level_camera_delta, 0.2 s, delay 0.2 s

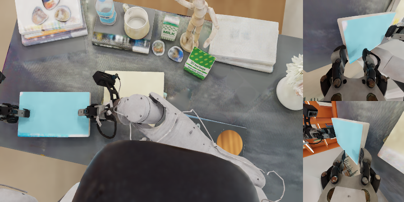R -214 940 106, -81 59 4, 59 81 1, 45. L -423 938 104, 57 82 -2, 82 -57 0, 46. Camera 1025, 0 99 15, 100 0 0

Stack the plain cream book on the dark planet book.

R559492491500502496498 L579495501501504495496
